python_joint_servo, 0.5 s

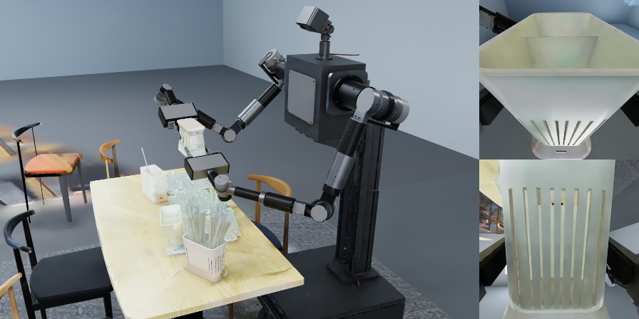R joints 138 -89 -69 -77 57 130 109, 492 -207 333, -9 86 -51, -100 -10 2, 66. L joints -109 -91 135 -79 -127 41 -75, 483 -125 302, 9 -94 32, 100 9 -2, 72. Camera 967 1666 927, -33 -88 -34, -94 35 0
right.servo_j([2.404, -1.562, -1.203, -1.349, 0.998, 2.272, 1.898])
right.gripper.move(0.066)
left.servo_j([-1.905, -1.597, 2.363, -1.381, -2.215, 0.707, -1.301])
left.gripper.move(0.072)

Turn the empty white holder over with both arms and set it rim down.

right.servo_j([2.405, -1.562, -1.201, -1.349, 1.001, 2.273, 1.896])
right.gripper.move(0.061)
left.servo_j([-1.915, -1.562, 2.390, -1.418, -2.202, 0.671, -1.346])
left.gripper.move(0.082)
